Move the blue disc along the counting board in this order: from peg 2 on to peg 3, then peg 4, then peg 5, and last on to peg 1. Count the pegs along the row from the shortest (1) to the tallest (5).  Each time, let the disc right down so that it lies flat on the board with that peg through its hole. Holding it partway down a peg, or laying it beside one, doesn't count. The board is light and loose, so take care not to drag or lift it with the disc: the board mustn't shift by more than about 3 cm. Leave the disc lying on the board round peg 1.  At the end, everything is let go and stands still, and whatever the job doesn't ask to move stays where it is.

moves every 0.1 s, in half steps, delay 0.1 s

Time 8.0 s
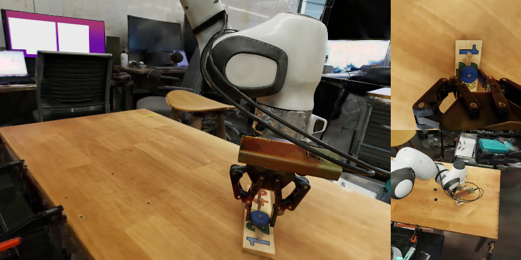C519 R536577355499600501403499524038e449436345

R495446524497500502490
R496462532
R495476538
R491484529495502504490
R491492521494504502490
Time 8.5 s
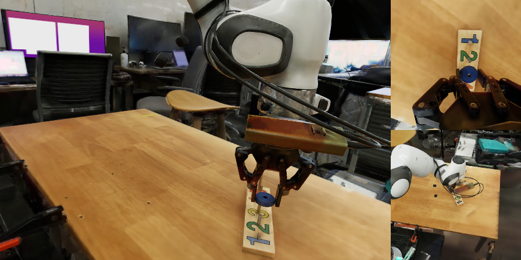C519 R538571360501600503402500522038e446433345

R493498515492504503490
R495500514492504503490
R499502513494504502490
R500504510494504502490
R498508504492504503490
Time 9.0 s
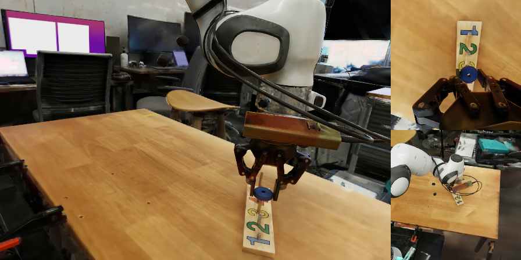C519 R539570364501600503402500522038e446434346

R497512502492504503490
R496512501492504503490
R494508499494504502490
R496504498494504502490
R496500498494504502490
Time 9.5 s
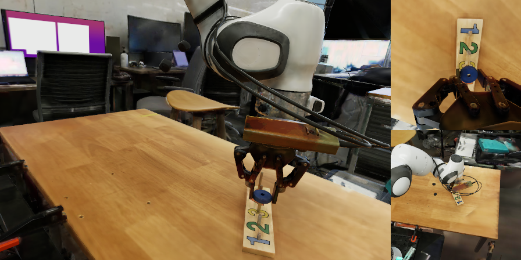C519 R539573364500600503402500522038e447435347

R499498498493504500490
R497496500493504500490
R496498498493504500490
R496498498494504502490
R496498495
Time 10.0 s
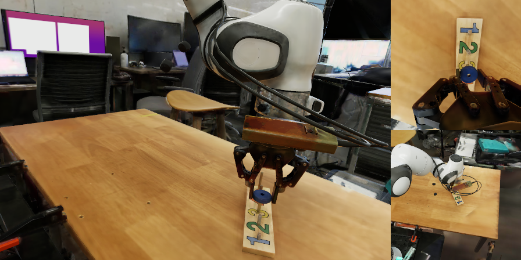C519 R539573365500600501403500523038e447435347

R498498494
R498498494
R496498495
hold
hold
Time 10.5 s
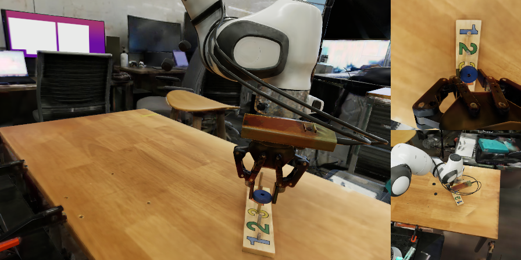C519 R539572364500600500403500524038e447435348

hold
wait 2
R500500503
R502502506
R501502504
R502502503
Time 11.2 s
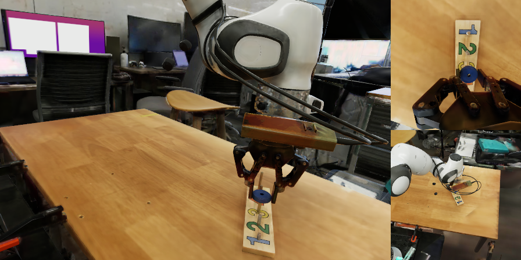C519 R538572364499600500403499524038e447435348

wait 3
R500502500
R500504500
R500506500
R500508500
R501510502
R501512502
R501518502
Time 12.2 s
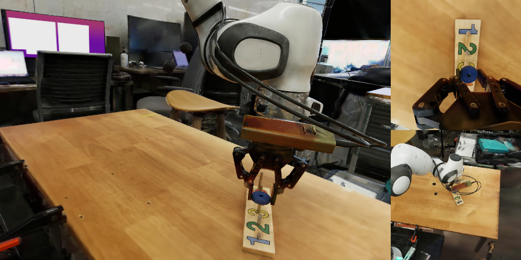C519 R538574364499600499403499524038e448436348

R504524502
R504522502
R505522504
R506522505
R508522504504502495490
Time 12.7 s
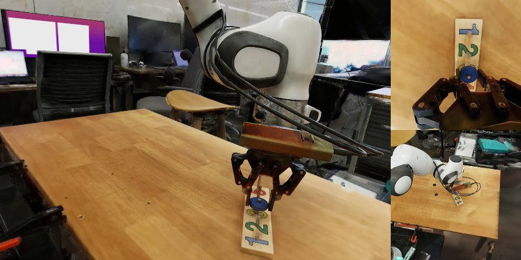C519 R537577364497600498403498523038e449438349

R509520506504502495490
R509518506505502494490
R509516506505502494490
R509510509505502494490
R509508509505502494490
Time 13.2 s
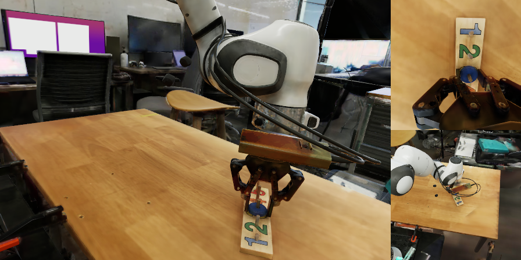C519 R537580364497600498403498523038e450439349

R509504509505502494490
R510502507505502494490
R509502509505502494490
R509502509505502494490
R505504506505502496490
R501504502
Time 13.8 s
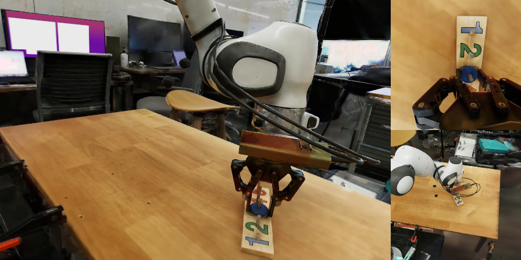C519 R538580364499600498403499524038e450440349

hold
hold
hold
R496500501
R496500501
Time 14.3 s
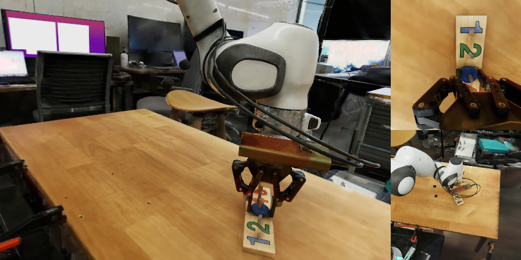C519 R539580365500600500403500525038e451440349

R496500501
R496500501
R496500501
R496500501
R498500501500498500514
R502502503500498500508
R501502502500500500508
hold
R506498498500500500460
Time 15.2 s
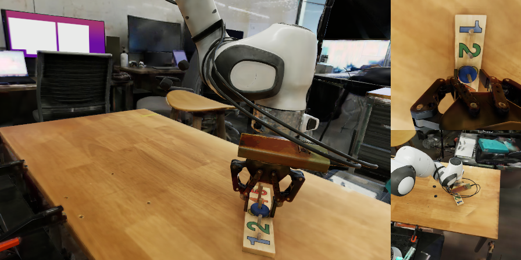C519 R538581365499600500403499524046e451440349

R506498498500500500460
R500500497500500503460
R495502496498500504462
R490500493498500507462
R483498490497500510462
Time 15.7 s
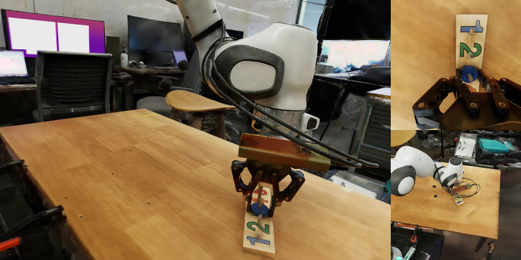C519 R539581365500600500403500524038e451440349

R483484490497500510490
R483472490497500510490
R486460491497500510490
R489446491498500507490
R492436493499500506490
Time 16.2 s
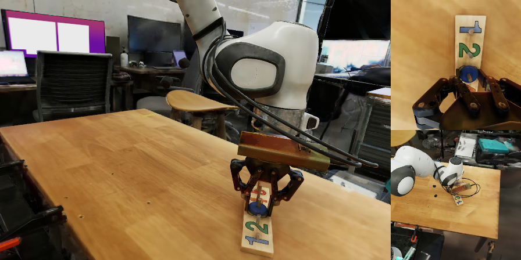C519 R538580365498600500403498524038e450439348

R492430493
R496432501
R497434510497500502490
R502448523
R504462532496500501490
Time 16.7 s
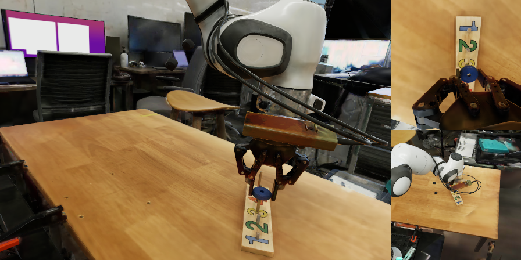C519 R539571367498600502403498524038e447435347

R506474535
R505480524494502502490
R509486519493504500490
R511492515493504500490
R514496512493506500490
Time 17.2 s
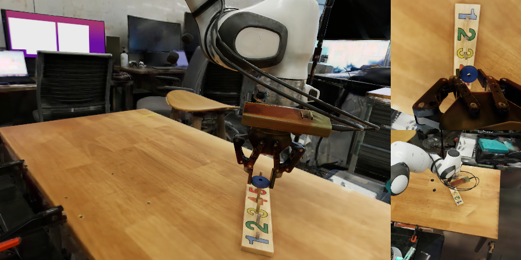C519 R539569373500600503402499522038e446434349

R517498513493504500490
R517500510493504500490
R516504505493504500490
R516510501493504500490
R514510499493504500490
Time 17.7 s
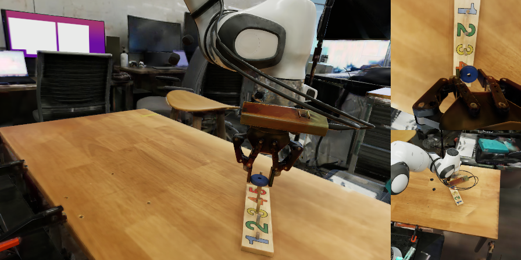C519 R539569375500600503402499522038e446435350

R514506499493504500490
R517500500494504499490
R517496500494504499490
R517496500494504499490
R516496501494504499490
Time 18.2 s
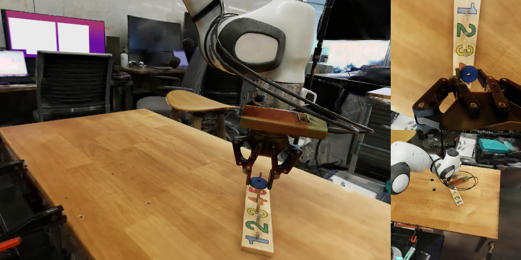C519 R539571375499600502402499522038e447436350

R513498501494504499490
R507498500
hold
hold
R498498497
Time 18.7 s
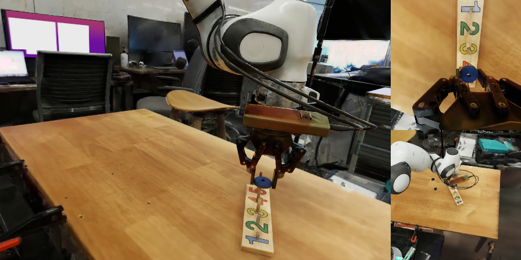C519 R541570375501600500403501524038e448437351

R496498495
R498498497
R498498497
hold
hold
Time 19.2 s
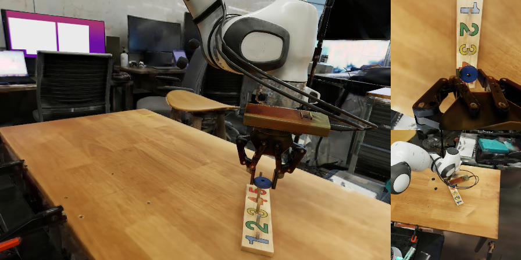C519 R541570375500600500403500524038e448437351

hold
R497500502
R496502505
R496502505
R498500504
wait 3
R500502500
R503504500
R503506500
R503510500
R503512500
R503516500
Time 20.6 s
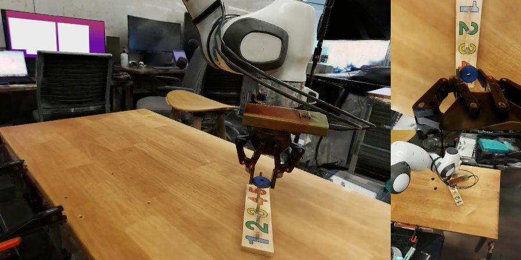C519 R541571375500600499403500524038e448437351

R503522500
R501530502
R504534502
R505536504
R509530506
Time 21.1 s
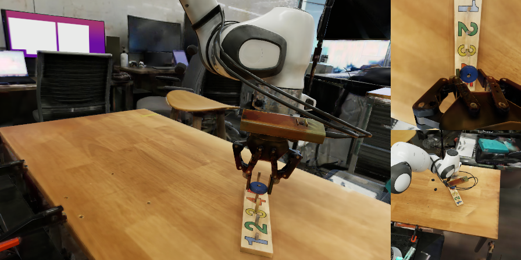C519 R539574374498600498403498524038e448439352

R512528506504502495490
R513526508504502495490
R514526509504502495490
R514522509505500494490
R514520509505500494490
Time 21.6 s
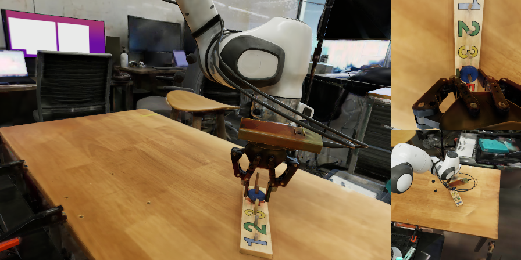C519 R539578374497600498403498524038e450441352

R513520511505500494490
R513514511505500494490
R513512511505500494490
R513508511506500495490
R513508511506500495490
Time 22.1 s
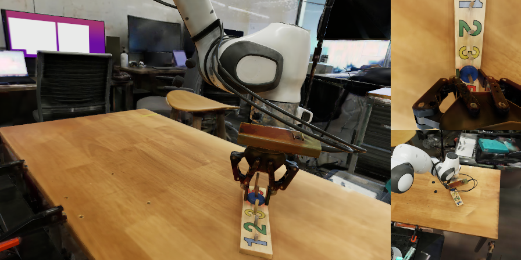C519 R539580374498600497403498524038e451442353

R513506511506500495490
R513508511506500495490
R511506509505502496490
R508506507
R505502504
hold
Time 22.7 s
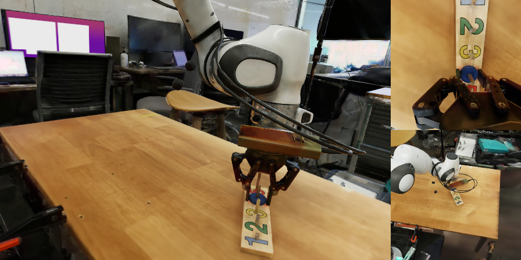C519 R540581375500600499403500524038e451442353

hold
hold
hold
R498500501500498500514
R498500501500496500508
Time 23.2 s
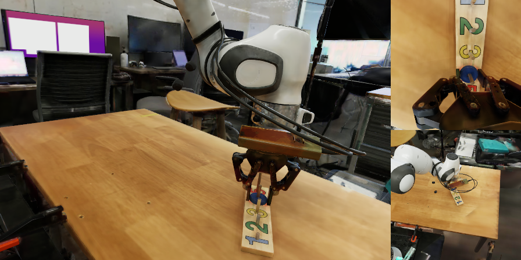C519 R541581375500600500403500525038e451442352

R497500500500496500508
hold
R498500497500498500460
R498498497500500500460
R495500496500500503460
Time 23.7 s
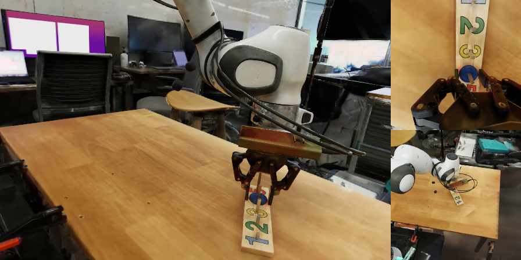C519 R541581375500600500403500524041e451443352

R491502494498500504462
R486500491499500506462
R482498486499500508462
R479482485497500510490
R479466485497500510490
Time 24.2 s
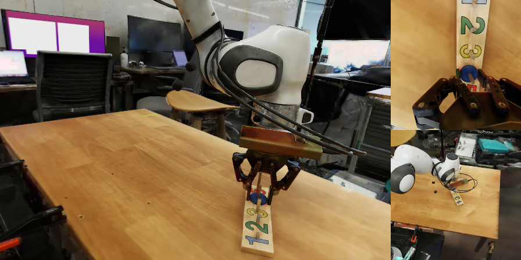C519 R541581375500600500403500524038e451442352

R479450488497500510490
R483434490499500508490
R484424492498500507490
R486420491498500507490
R487424499496500505490
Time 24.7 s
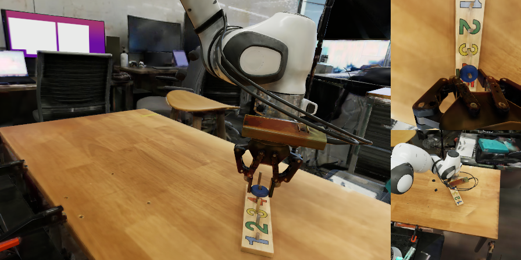C519 R541575375498600501403498524038e450440351

R489428508497500502490
R492444523
R495462534494500502490
R494476536494500502490
R494484526494502502490
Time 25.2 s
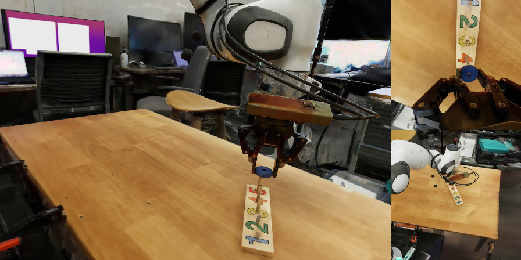C519 R542565380500600503403499523038e447436351

R496492518492504503490
R499498513492504503490
R501502512492506503490
R502506513492504503490
R500506510492504503490
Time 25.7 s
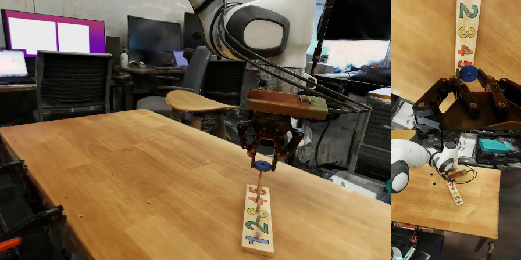C519 R543565384501600503402500522038e446436352

R499508506492504503490
R497512502492506503490
R497510500492506503490
R497506500491506501490
R499502498493504500490
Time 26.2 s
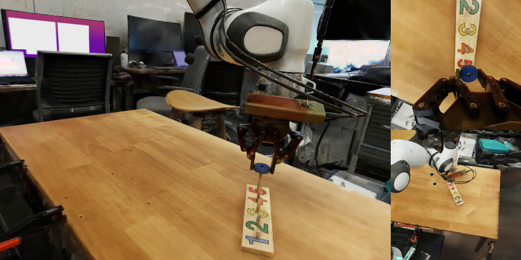C519 R543567385500600503402499522038e447438353

R499498498493504500490
R499496498493504500490
R500496497493504500490
R499496496493504500490
R498498497
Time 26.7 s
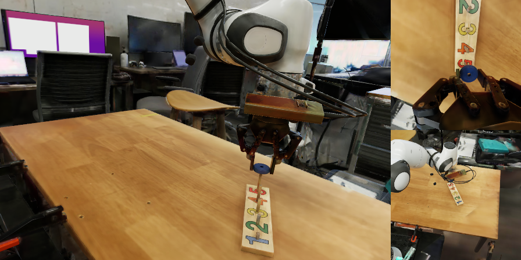C519 R543567386501600502403500523038e448438353

R498500494
R498500494
R499500496
hold
hold
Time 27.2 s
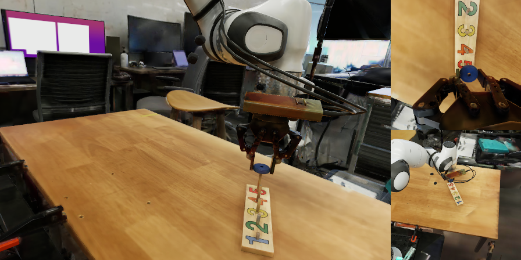C519 R543567385500600499403500524038e447439354

hold
hold
R501500502
R502502503
R504502502
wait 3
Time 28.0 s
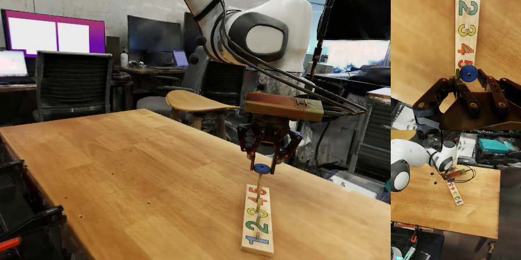C519 R543567386500600499403500524038e448439354

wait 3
R500502500
R500504500
R500508500
R500510500
R501512502
R501520502
R501526502
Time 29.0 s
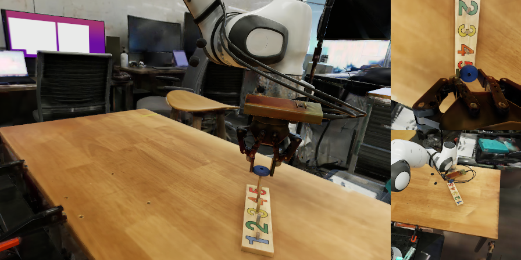C519 R543569385499600499403500524038e448440354

R503534500
R504538502
R508538504
R509536506504500495490
R510528507505500494490
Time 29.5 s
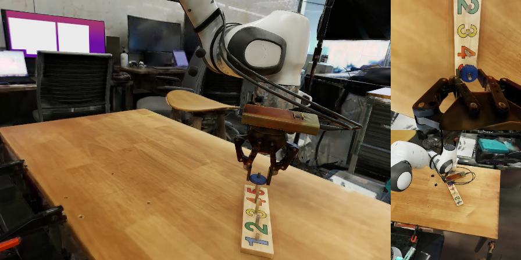C519 R542574384498600497403498524038e450442355

R510524507506500495490
R510522510506500495490
R510522510506500495490
R510520510506500495490
R510518510506502495490
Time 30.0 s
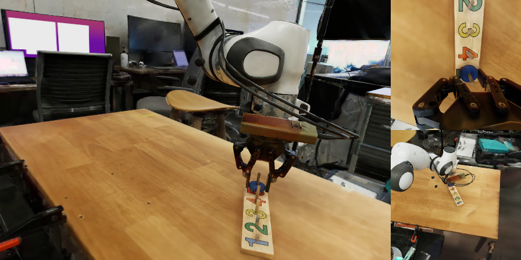C519 R542578384498600497403498524038e451445356

R510516510506502495490
R510512510506502495490
R510508510508502494490
R510504510508502494490
R510504510508502494490
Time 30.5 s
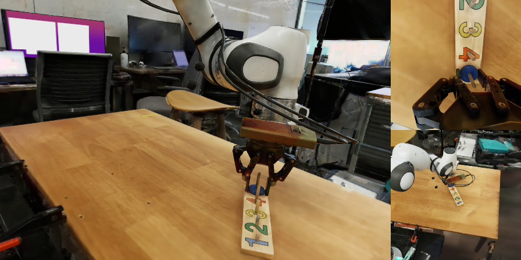C519 R542580384498600497403499524038e452446356

R508502511506502495490
R507502510506502495490
R504504509508502497490
R502504506506502498490
hold
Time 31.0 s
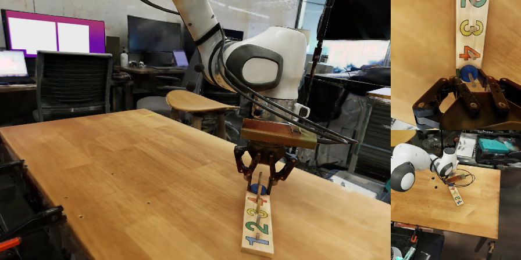C519 R543581385500600499403500524038e452446356

R497500500
R494500499
R494500499
R494500499
R494500499
R494500499
R494500499
R494500499
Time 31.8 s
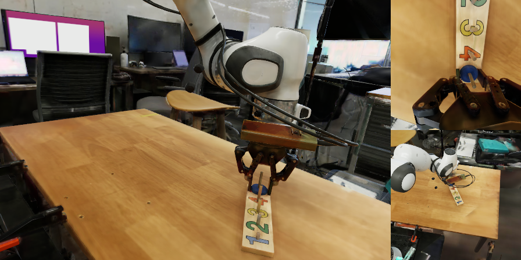C519 R544581385500600500403500525038e452446356

R497500500498500501514
R503498500498500501508
R503498500498500501508
R503498500
R504496499498500501460
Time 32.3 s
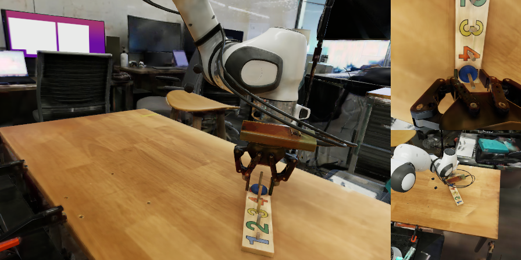C519 R543581385500600500403500525046e452446356

R504496499498500501460
R502498499500500503460
R499500496498500504462
R495498494499500506462
R492494489498500507462
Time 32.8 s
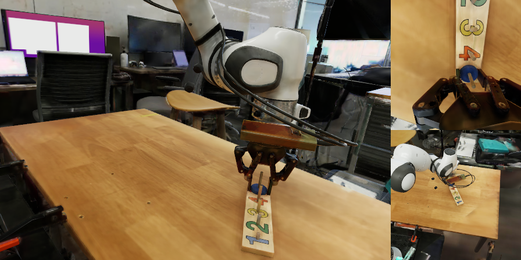C519 R543581386500600500403500524038e452446356

R492482489498500507490
R490470490498502507490
R493456490498502507490
R496442491496502505490
R499434491
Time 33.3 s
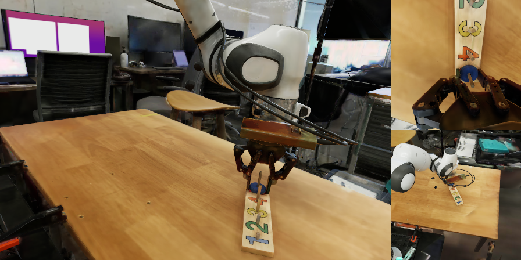C519 R542579385499600500403499524038e452445355

R500428493
R501428492497500502490
R501428492
R501428492497500500490
R501428492
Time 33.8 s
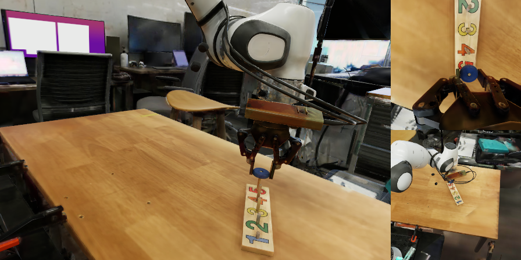C519 R543569386498600501403498525038e449441354

R497432482
R491438474
R482454444494500502490
R474468417494500502490
R474478420494500502490
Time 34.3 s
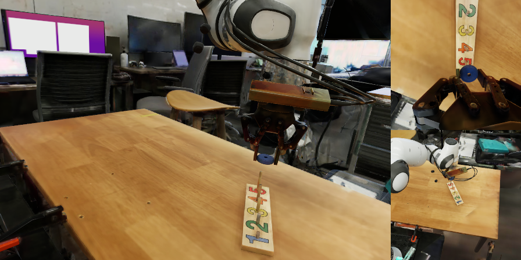C519 R544561384499600502403498525038e446436352

R474488413
R476496409
R477500403
R477508400496498495490
R479514399498500494490
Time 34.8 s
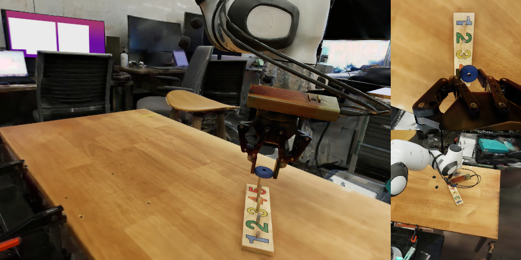C519 R539563369497600501403496525038e444432347

R480516401500500493490
R484508427500500493490
R485510432
R486510441
R488512442
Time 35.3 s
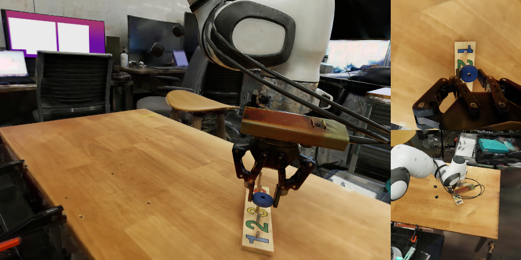C519 R535568353498600500403498525038e444430342

R491506454
R496508464
R500508473
R504508478
R507510485
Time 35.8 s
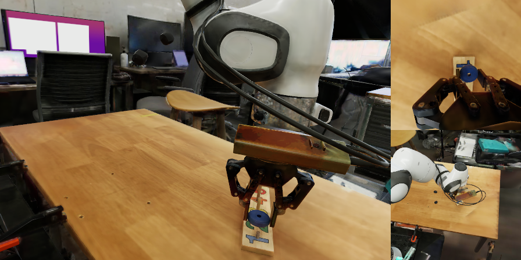C519 R532572346498600500403498525038e445430340

R510512490
R511514495
R514516499
R516518501
R517516503
